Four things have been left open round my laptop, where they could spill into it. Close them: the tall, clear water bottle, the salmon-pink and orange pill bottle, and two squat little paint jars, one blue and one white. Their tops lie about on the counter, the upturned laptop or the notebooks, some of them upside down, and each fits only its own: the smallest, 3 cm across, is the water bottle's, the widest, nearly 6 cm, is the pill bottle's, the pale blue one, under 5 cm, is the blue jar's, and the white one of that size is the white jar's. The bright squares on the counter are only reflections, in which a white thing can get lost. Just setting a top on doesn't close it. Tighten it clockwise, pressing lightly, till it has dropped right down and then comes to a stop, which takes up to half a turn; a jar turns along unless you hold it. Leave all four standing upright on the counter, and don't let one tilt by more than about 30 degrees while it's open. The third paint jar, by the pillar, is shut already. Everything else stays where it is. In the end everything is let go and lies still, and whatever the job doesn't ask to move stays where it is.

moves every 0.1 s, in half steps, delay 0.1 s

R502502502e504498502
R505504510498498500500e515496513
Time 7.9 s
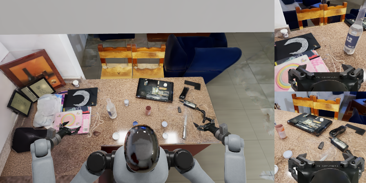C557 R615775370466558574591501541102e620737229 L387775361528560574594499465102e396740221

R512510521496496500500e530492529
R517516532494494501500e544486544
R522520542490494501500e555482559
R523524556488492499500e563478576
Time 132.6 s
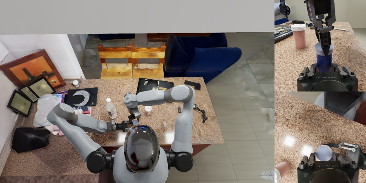C557 R498801371507599486410501457047e567681367 L500814372589541521523500403041e388703345

R497508494
R498508498
R500508500e517540514
R500510500e521548516
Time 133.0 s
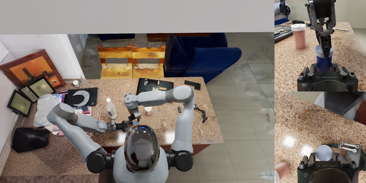C557 R497803370507599486410500457047e571688370 L500814372589541521523500403041e388703345

R498512498
R498510498
R500500500
hold
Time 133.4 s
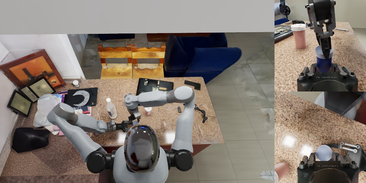C557 R497803370507599486410500457047e573692371 L500814372589542521523500403041e388703345

R500500500
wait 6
R500502498500526500490
R500502498500552500490
R500502500500560500490
R500500500500560500490
R500502498500560500490e530514499
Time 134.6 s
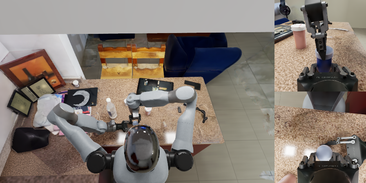C557 R497804370501599484400500497047e576692371 L500814372589541521523500403041e388703345

R500504498500560500490e532518499
R498506496498560502490
R498506498500558502490
R498508498500558500490
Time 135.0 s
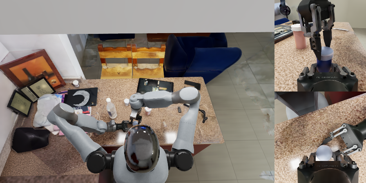C557 R497805371493599486409500541047e582694370 L499814372588541521523500403041e388703345

R498508496500560500490
R498506498500544502490e522516498
R500502498500526502490
R500500498498522500490
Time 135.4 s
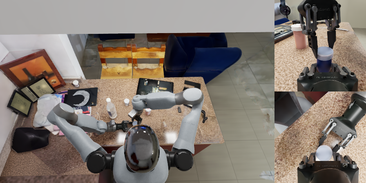C557 R497805371489599489426499568047e586695369 L499814372588541521524500403041e388703345

R500500498498522500490
R500502498500522500490
R498504498500522500490e499480494
R498504498500520500490e493472493
